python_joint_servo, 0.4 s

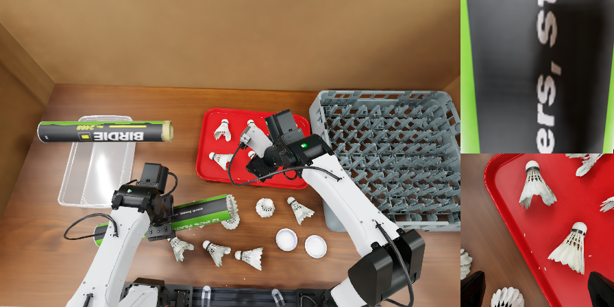R joints 26 104 91 -52 -12 -29, 374 -23 184, 26 37 -89, 84 -55 2, 73. L joints -2 75 54 -69 3 -104, 200 228 123, -1 -5 -100, 98 19 -2, 67. Camera 75 54 891, 41 0 -91, 3 -100 1
right.servo_j([0.453, 1.814, 1.590, -0.912, -0.211, -0.500])
right.gripper.move(0.073)
left.servo_j([-0.040, 1.304, 0.935, -1.205, 0.048, -1.812])
left.gripper.move(0.067)

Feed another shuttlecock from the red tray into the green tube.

right.servo_j([0.404, 1.894, 1.521, -0.769, -0.086, -0.218])
left.gripper.move(0.026)
